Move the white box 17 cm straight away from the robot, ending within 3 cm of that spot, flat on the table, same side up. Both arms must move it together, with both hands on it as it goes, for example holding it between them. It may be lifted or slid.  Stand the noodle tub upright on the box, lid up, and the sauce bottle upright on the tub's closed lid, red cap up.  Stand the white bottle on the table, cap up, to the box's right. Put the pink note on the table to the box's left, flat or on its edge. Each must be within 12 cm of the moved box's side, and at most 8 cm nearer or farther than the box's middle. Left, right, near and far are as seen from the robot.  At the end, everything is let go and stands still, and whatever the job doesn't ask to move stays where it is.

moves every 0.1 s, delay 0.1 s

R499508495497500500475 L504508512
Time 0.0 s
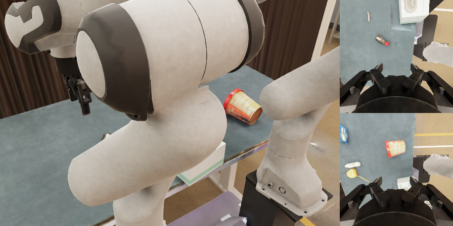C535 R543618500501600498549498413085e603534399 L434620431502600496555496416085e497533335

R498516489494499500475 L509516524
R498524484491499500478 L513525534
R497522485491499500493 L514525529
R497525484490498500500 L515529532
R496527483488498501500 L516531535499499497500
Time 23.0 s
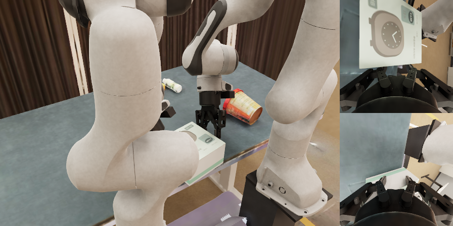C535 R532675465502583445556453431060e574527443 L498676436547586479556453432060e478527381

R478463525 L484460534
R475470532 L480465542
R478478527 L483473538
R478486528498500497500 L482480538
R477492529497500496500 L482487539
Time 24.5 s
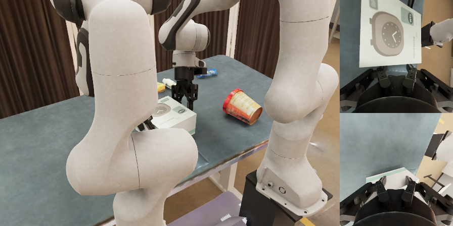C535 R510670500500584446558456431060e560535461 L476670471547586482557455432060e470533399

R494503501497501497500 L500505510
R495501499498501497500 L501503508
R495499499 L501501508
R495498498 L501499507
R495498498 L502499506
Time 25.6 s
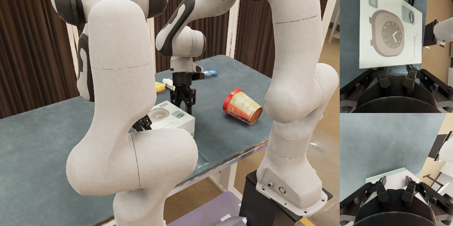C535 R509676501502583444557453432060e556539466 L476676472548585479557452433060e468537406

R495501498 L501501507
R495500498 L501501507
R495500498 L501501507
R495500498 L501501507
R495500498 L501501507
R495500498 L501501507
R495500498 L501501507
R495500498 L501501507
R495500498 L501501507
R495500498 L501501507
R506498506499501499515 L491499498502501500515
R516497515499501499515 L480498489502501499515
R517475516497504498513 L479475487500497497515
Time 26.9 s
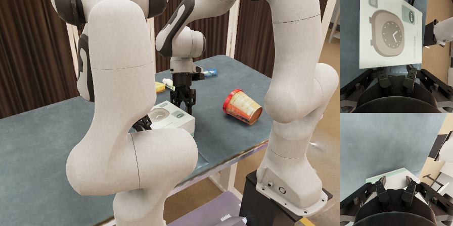C535 R509677501502583444556453432068e556539466 L476677472548585480557452433066e468536405

R517452517495506497500 L480451486498494495500
R517429515493509496500 L489429488496491492500
R517414514492511495500 L498413490495488491500
R517429510495509496500 L501429490497490493500
R529433511494511495500 L519440494495488492500
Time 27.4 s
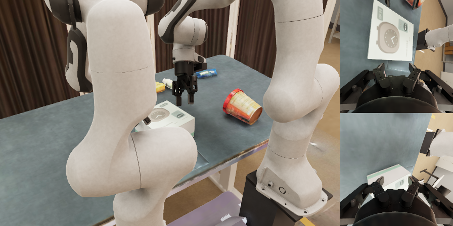C535 R510663505500578437550446433075e559538466 L473662473555581481558446440075e467534400

R541437511492514493500 L535451497493485490500
R552448513490515492500 L544466500492486490500
R557458517490515493500 L546476502493488491500
R559467518491514493500 L545482502493489492500
R547476513493510494500 L530486498495492495500
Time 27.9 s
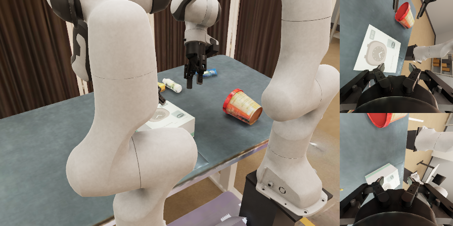C535 R521647509494571430537436432075e566534463 L488649478567573486561435454075e470531394

R546481511494509494500 L527490498495492495500
R548484512493508493500 L528493500495492495500
R554486514492509493500 L533495503495490494500
R548488513494507493500 L525498500496493496500
R552490515493507493500 L527500501496493496500
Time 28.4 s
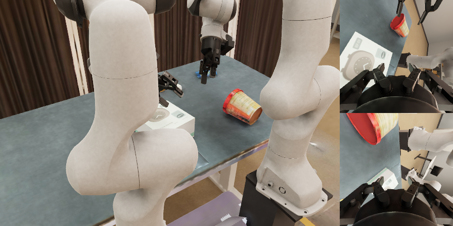C535 R534643512487565425527430434075e570535466 L503646482574566489560428465075e473531395

R555490515493507492500 L529500502495492495500
R560490516491507492500 L533499505495490494500
R552490513493506492500 L524499502496493496500
R554490514493506492500 L525499503496493496500
R556490514492506492500 L527498505496492496500
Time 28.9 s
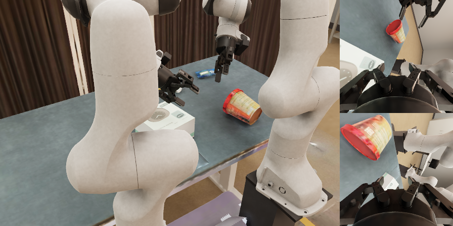C535 R547644517481560422518424437075e572537471 L517646486579560493557422475075e475532398

R560489514491506492500 L533498509495490495500
R552489512492505493500 L524498505496493496500
R554489512492506493500 L526499506496493496500
R556489512492506492500 L527498510496492495500
R561489513491507492500 L532497513496491494500
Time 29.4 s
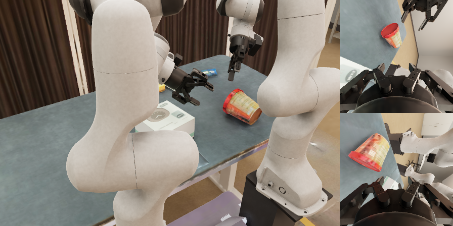C535 R560644522475555420509419442075e575541477 L531646489584555499554417486075e477533401

R553488511492505493500 L524498510497493496500
R554491511491506493500 L526499510497493496500
R556495511490506492500 L527500512496492495500
R559497512489507492500 L531500514496491494500
R557506511488508491500 L533508515495490494500
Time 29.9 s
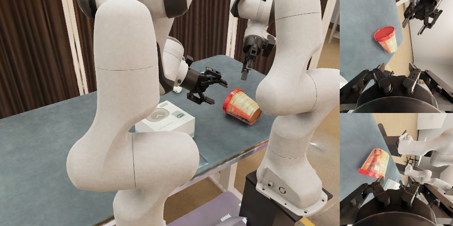C535 R573645526469549419501415448075e578546484 L545646494587548505549413496075e479535405

R553515510488509491500 L534514516495489493500
R542512506490507492500 L523514512496492495500
R533515504490507493500 L515519510497493495500
R525513503491507494500 L508520510498493496500
R521511503492507494500 L504520510500493496500
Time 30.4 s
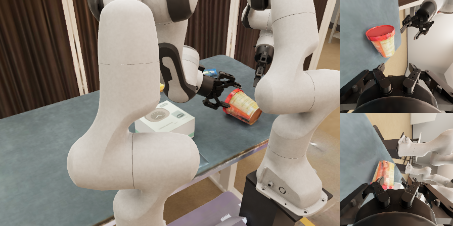C535 R585655529465543417491410457075e581556494 L558652498590542513541409509075e482540412

R518508503493506495500 L500519508501495497500
R517504503494505496500 L497516505502497498500
R515500503495505496500 L494513505502498499500
R514497503496505496500 L493509505503498499500
R514495502497504496500 L492506505503498500500
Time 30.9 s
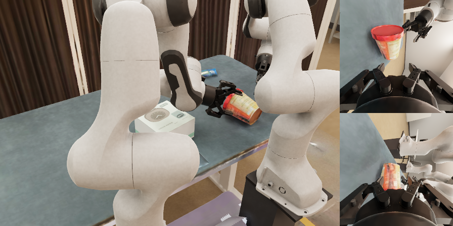C535 R586664529462539416487408462075e582563499 L561661499591539517536408516075e482545418

R514494502497504497500 L492505504504499500500
R514494502497504497500 L492504504504499500500
R514495503497504497500 L492504503504499500500
R515494503498504497500 L492502503504499500500
R515492503498503497500 L492500503504500500500
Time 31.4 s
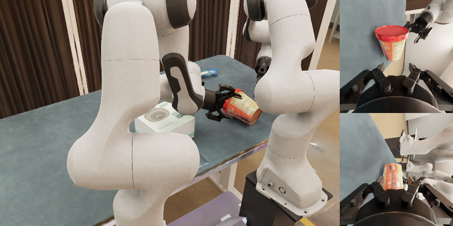C535 R586667529461538416486408464075e582565501 L561664499591538518535408517075e482547420

R514490503498503497500 L492497504504500500500
R514488503499503497500 L492495504504500500500
R513487503499503497500 L492494504504500500500
R514487503499503497500 L492494503504500500500
R514487502499503497500 L492494503504500500500
R514487502499503497500 L492495503504501501500
R514487502499503497500 L492495503504501501500
R514487502499503497500 L492495503504501501500
R514487502499503497500 L492495502504501501500
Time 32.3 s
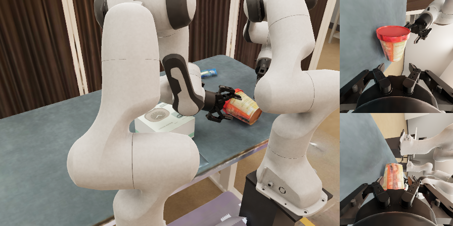C535 R587668529460538416486407465075e583566501 L561665499591538519534408518075e482548421

R513487502499502497500 L492495502504501501500
R509487500 L492495502504501501500
R505489498 L492496501503500500500
R502491497 L492496501503500500500
R500492496 L492496501503500500500
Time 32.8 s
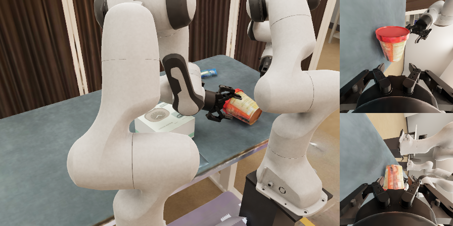C535 R590667531458539418483408466075e585566501 L561665500591538519535408517075e482548421

R500493496 L492496501503500500500
R500493496 L492496501503500500500
R500493496 L492496501503500500500
R500493496 L492496501
R500493496 L494496500
R501493496 L496496498
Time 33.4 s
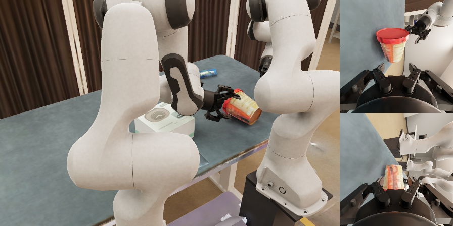C535 R590666531458538418483408466075e585566501 L560665501590538520535408515075e482548421

R501494497 L499496497
R502496497 L500496496
R502498496 L500496496
R502499496 L500496496
R502500496 L500496496
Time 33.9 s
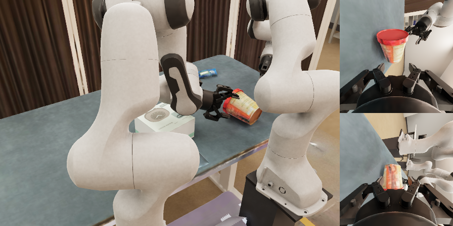C535 R589665531458538418483408466075e585565501 L559665501591537520535407514075e481548421

R502500496 L500497496
R503500496 L499497496
R503500496 L499498496
R503500496 L499498497
R502500496 L499497497
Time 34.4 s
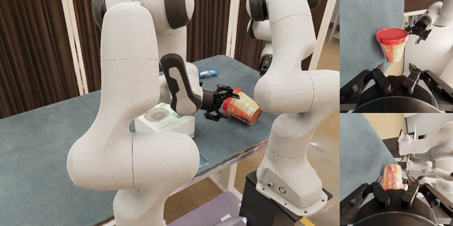C535 R590665531459538417482408466075e585565501 L559665501591537520534407514075e481548421

R501500497 L499497497
R500500497 L499497497
R500500497 L499497497
R500500497 L499497497
R500500497 L499497498
R500500497 L499498498
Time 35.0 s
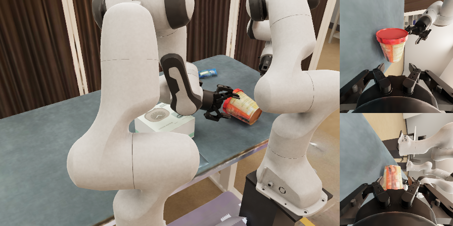C535 R590665531460538417482408466075e584565501 L559664500591537520534407514075e481547421

R500500498
hold
hold
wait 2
R494508494 L506509507
R487517488 L512518514500501500500
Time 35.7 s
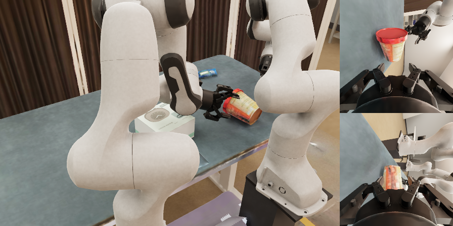C535 R590665530460538417482407467075e584565501 L559664500591537520535407514075e481547421

R488518489 L512518514
R485522488501501501500 L516525519
R484521490 L517529521
R484521492502503502500 L517531523
R486517495502503502500 L515529521
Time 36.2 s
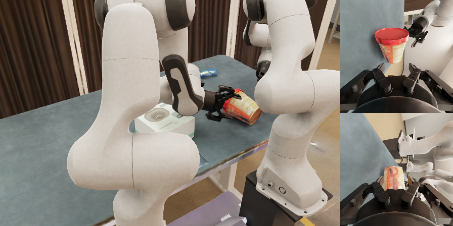C535 R587670525462537415482407468075e582565500 L562666502591536519534407514075e482549423

R485513497503503502500 L515526521
R484510498503504502500 L514522520
R484508499503504502500 L513519519
R485506500503504502500 L511516516
R486506500503504502500 L510516516
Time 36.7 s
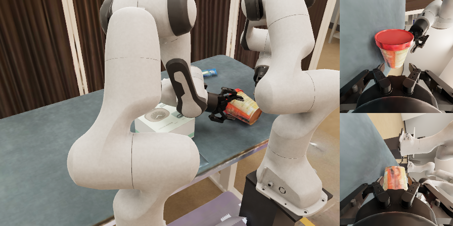C535 R584673521462537415481407468075e580565500 L565670505591536519533407514075e483554427

R485506500503504502500 L510516516
R485506500503504502500 L511517516
R484507500502504502500 L511517516
R486506502502504502500 L510517514
R488506503502504502500 L508516512
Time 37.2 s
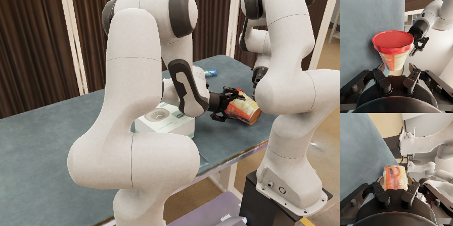C535 R582674520462537415482407468075e579563499 L567671507591536520534407513075e484556428

R490505505503504502500 L506515511
R491505506503504502500 L505514510
R491504506503504502500 L505514510
R491504506503504502500 L505514510
R491505506502504502500 L505514509
R491505506502504502500 L505514509
R491505506502504502500 L505514509
R491505506502504502500 L505514509
R491505506502504502500 L505514509
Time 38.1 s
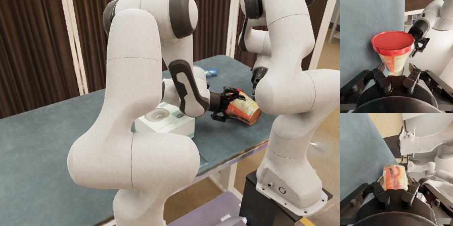C535 R581674519462537415482407468075e579563499 L568671508591536520534407513075e485557429

R493505504502503501500 L505512509
R495504503 L505509507
R497502501 L504504505
R498500500 L502501503
R498500499 L501502502
